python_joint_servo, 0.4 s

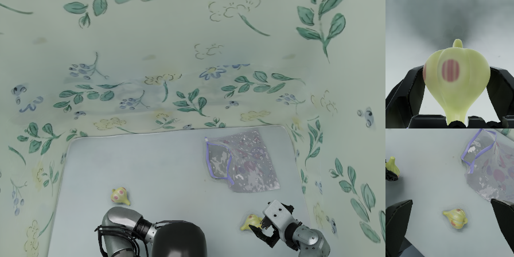R joints 44 -70 -100 -41 76 68 59, 160 -215 263, 53 47 -71, 66 -75 0, 82. L joints -80 38 -95 -47 42 21 -89, 143 23 57, 18 -3 -98, 15 99 0, 56. Camera 17 -23 1070, 48 -1 -88, -4 -100 -2
right.servo_j([0.763, -1.220, -1.750, -0.718, 1.322, 1.193, 1.035])
right.gripper.move(0.082)
left.servo_j([-1.389, 0.668, -1.660, -0.816, 0.742, 0.365, -1.555])
left.gripper.move(0.056)

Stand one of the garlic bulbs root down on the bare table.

left.servo_j([-1.441, 0.649, -1.771, -0.707, 0.724, 0.366, -1.421])
left.gripper.move(0.051)
